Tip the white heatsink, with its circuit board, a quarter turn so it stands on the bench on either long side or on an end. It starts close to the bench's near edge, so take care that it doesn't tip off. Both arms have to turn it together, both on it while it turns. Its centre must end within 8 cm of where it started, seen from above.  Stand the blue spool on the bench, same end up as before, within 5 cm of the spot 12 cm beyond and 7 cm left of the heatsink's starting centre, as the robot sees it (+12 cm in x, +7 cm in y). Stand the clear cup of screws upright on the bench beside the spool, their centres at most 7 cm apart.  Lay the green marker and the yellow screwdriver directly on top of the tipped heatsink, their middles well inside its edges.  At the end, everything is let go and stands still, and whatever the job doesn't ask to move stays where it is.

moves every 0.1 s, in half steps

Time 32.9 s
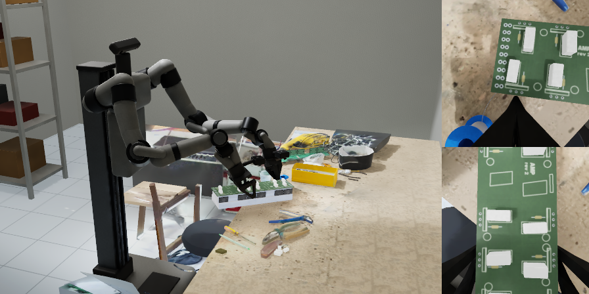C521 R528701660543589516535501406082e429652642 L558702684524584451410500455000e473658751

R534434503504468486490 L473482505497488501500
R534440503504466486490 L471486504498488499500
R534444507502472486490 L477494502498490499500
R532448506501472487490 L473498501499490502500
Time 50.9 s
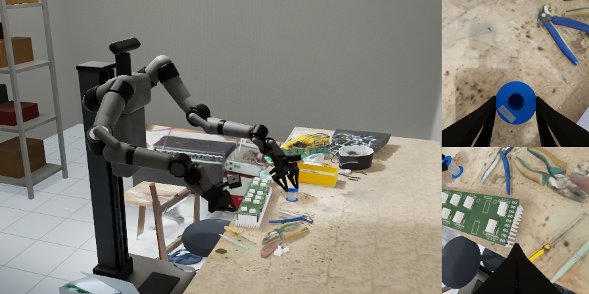C521 R513694609569568525504530405000e402633620 L570702668533573439413498451045e477645734

L506500501
L505504503
L505504503
L505502504
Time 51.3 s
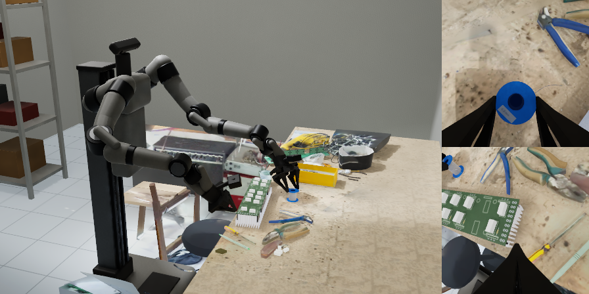C521 R513694609569568525504530405000e402633620 L570702667533572439413498451045e477644734

L505502504
L505502504
L503502504
L502502505
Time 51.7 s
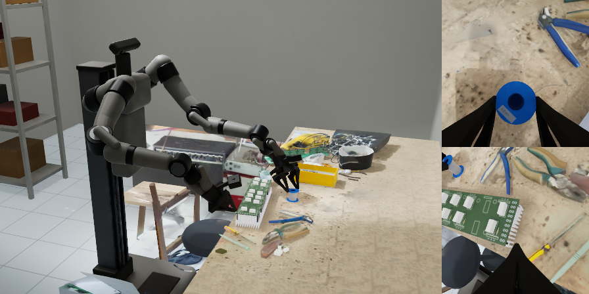C521 R513694609569568525504530405000e402633620 L571702667533572439413499450045e477644734

L503502504
hold
hold
hold
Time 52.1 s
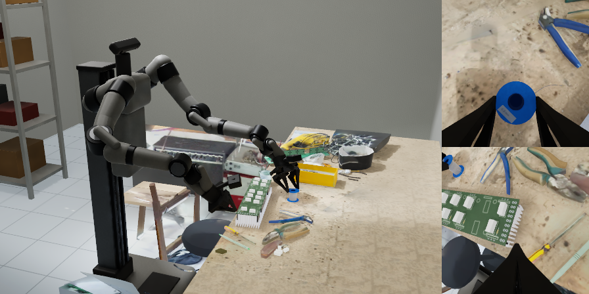C521 R513694609569568525504530405000e402633620 L571702667534572440413499450045e477644734

hold
L502500501500500500514
L500500500500500500513
L499500502500498500511
